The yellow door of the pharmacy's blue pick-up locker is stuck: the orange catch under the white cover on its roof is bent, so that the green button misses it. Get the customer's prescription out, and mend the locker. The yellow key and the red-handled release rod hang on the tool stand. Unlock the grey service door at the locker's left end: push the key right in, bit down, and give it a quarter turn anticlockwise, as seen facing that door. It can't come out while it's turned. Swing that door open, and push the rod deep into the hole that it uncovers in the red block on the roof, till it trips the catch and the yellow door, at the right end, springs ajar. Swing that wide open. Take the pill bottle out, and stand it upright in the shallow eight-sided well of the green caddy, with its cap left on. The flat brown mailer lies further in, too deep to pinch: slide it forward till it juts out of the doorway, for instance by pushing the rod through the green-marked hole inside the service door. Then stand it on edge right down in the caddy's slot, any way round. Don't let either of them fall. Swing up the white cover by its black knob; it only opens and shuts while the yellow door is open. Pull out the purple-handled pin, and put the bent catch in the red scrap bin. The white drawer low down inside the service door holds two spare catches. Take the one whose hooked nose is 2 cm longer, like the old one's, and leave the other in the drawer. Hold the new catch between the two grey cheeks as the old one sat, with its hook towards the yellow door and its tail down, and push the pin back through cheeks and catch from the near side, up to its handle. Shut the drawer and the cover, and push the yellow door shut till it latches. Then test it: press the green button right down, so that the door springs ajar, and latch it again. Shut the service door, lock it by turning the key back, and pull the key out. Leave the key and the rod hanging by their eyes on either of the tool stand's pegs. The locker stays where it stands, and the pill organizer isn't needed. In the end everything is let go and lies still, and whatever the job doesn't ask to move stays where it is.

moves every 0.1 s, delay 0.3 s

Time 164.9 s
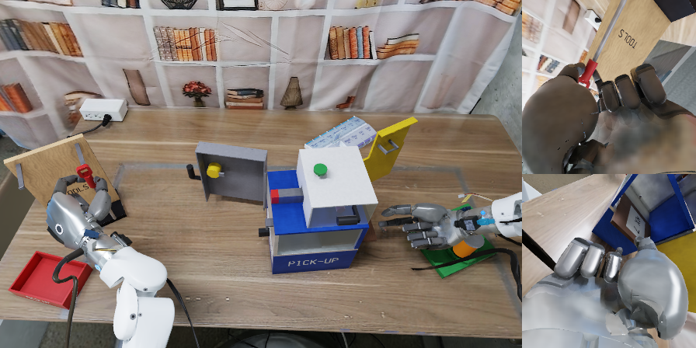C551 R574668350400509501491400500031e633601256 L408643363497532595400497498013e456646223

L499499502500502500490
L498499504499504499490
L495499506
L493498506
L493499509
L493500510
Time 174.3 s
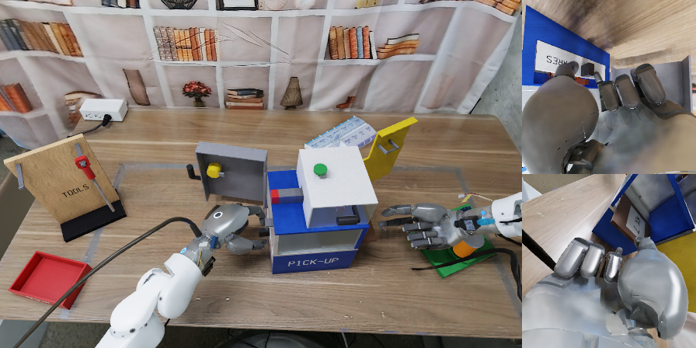C551 R574668350400509501491400500032e633601256 L502680350557581515493487599033e420635231

hold
hold
L501499501500500500468
L501499500500500500468
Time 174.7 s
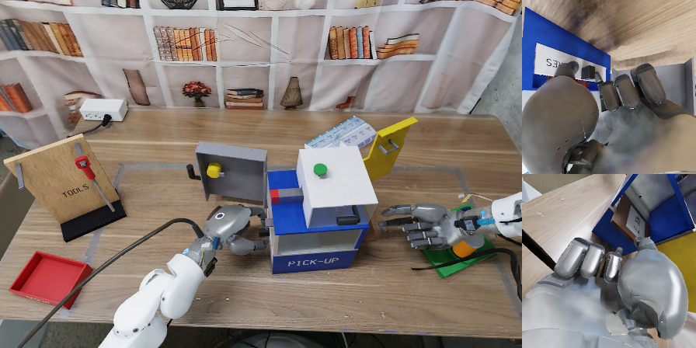C551 R574668350400509501491400500032e633601256 L503681350557581515493487599033e421635231

L500500500500500500494
L500500500500500500494
L500500500500500500494
L485500499500499507494
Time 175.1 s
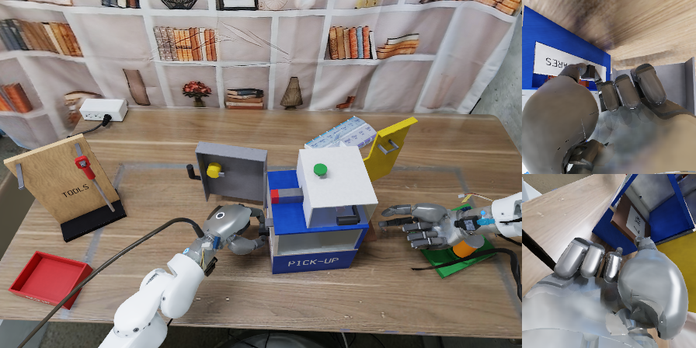C551 R574668350400509501491400500032e633601256 L503681350557581515493487599010e421635231

L470500497499498514494
L475500498499499510494
L475500498499498510494
L468500497499498514494
L475500497499498511494
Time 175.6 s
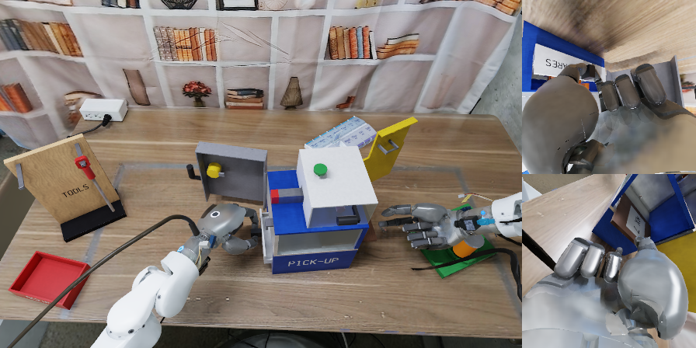C551 R574668350400509501491400500032e633601256 L497681349548587515493487599010e418633230

L475500498499498511493
L471500497499498512493
L475500497499499510493
L480500498499499509493
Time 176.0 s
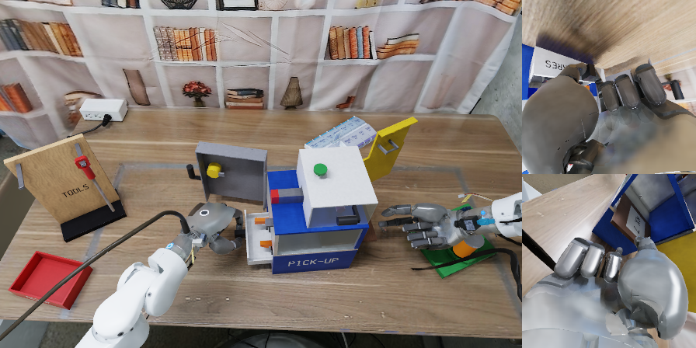C551 R574668350400509501491400500032e633601256 L486681349532594515493487599010e413629229

L481500498499499508493
L483500498499499507493
L485500498500499506493
L490500499500499504493
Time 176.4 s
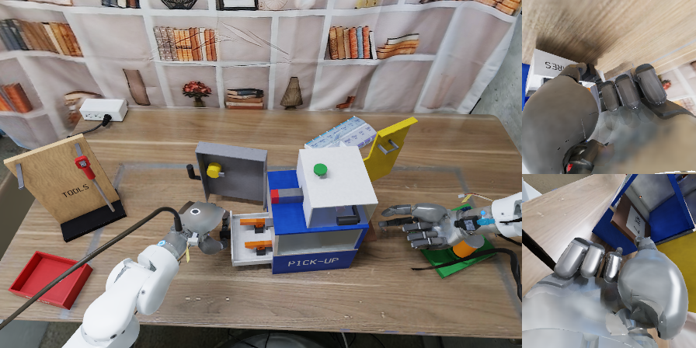C551 R574668350400509501491400500032e633601256 L478681348520597514493487599010e409626228

L492500499500500503493
L492500499500500503493
L491500499499500503494
L491500499499499503494
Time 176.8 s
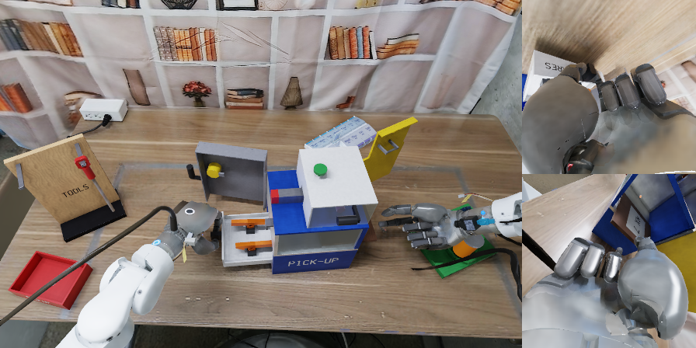C551 R574668350400509501491400500032e633601256 L474681348513598514492486599010e407624228

L491500499
L494500499500500502494
L496500499
L497500499
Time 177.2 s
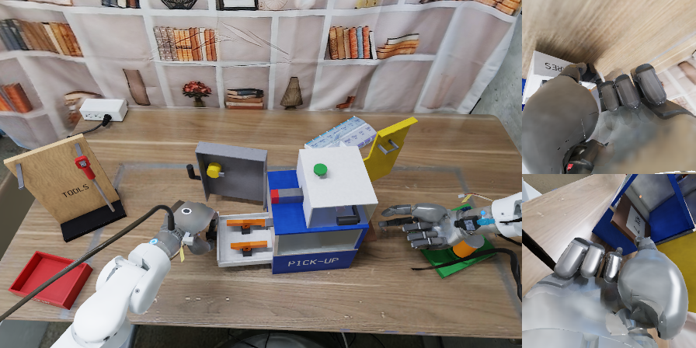C551 R574668350400509501491400500032e633601256 L470681348509599514492487599010e406623228

L497500499
L497500499
L497500499
L497500500
L497500500
L497500499
L497500499
L497500500
L497500500
L497500499
L497500499
R491501501 L497500500500500501529
R482502503501499501500 L497500500500500501529
R477501502 L497488498500500501520
R480502502 L497475496
R484502500 L507467496502501497500
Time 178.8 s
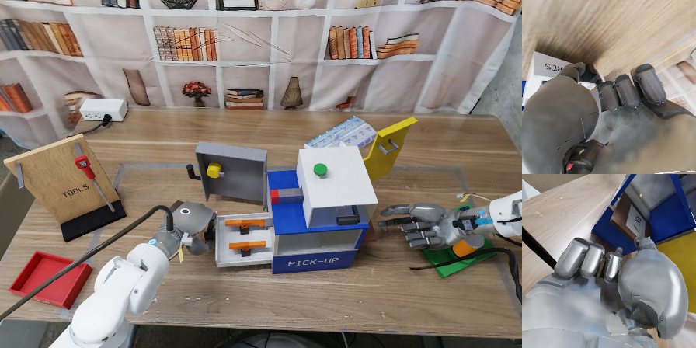C551 R570668351400509501491400500032e632602256 L470681347508599514493487599031e406622228

R487501499 L516468495503502494500
R491501498 L516477494503502495500
R491501498 L518478494504502494500
R491501499 L522477492505503492500
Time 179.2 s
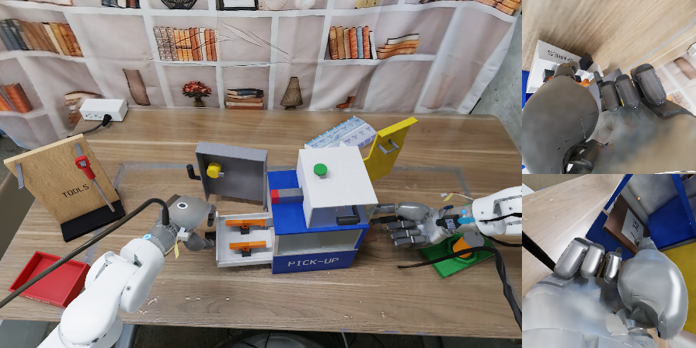C551 R564669352400509500491400499032e630604258 L472671345512598515494485599033e404620226

R489501499e500498503 L526475491506504491500
R493501499e501496503 L524474489506504490500
R499502498 L521472488506504490500
L519472488507504491500
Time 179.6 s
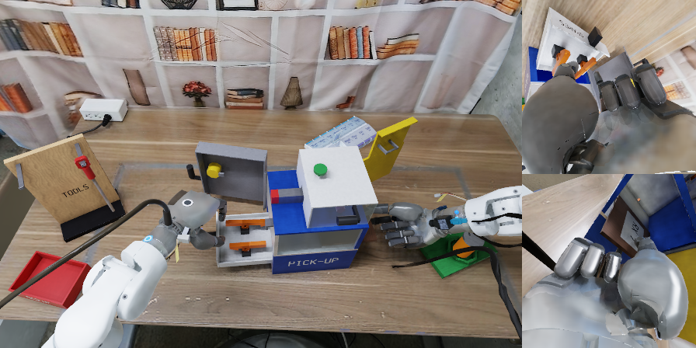C551 R561669352400508500492400499032e630605258 L479663343520596521496480598033e404620224

L511483493504502494500
L512484492504502494500
L516477490506503492500
L521472486507504491500
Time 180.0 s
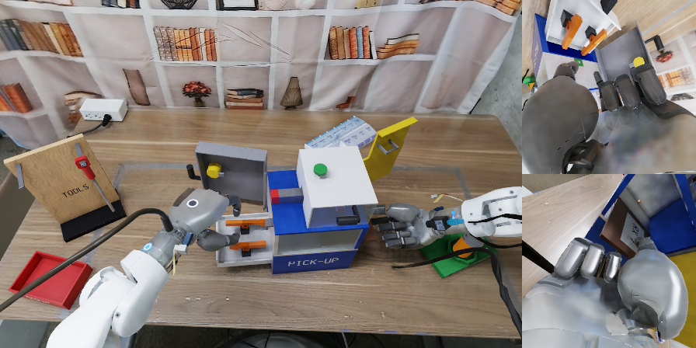C551 R560669351400508500492400499032e630604258 L488652339534590527498472596033e404620219

L512484491504502494500
L514486492504502494500
L520481490506503493500
L526476486508504491500
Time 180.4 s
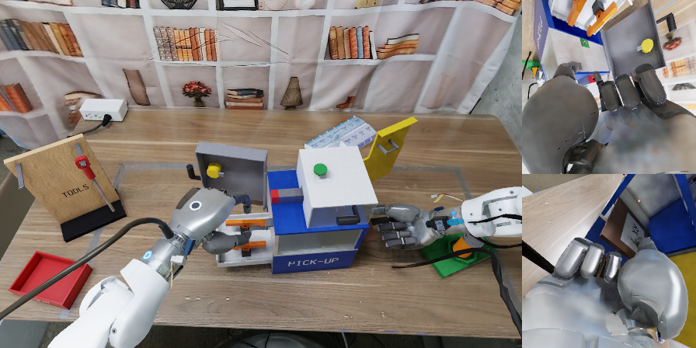C551 R560669351400508500492400499032e630604258 L494643335543584533498464593033e405621215

L517486491505502494500
L519490491504502495500
Re501495503 L525486490506503494500e506506501
Re501495503 L531481488507504492500e508508503
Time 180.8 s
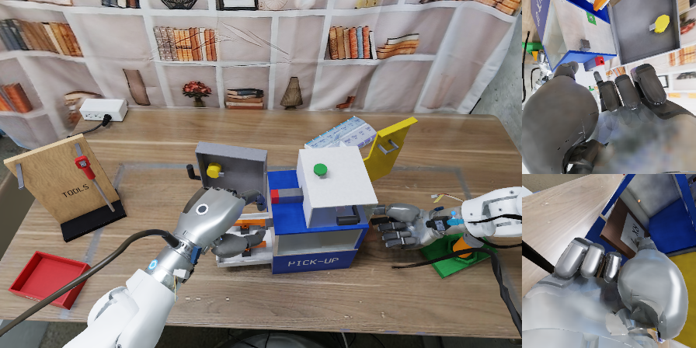C551 R560669351400508500492400499032e630604258 L501635332552576538498457590033e407622212

L534483488507504492500
L535485489506503493500
L534488490505503494500
L522492494503502495500
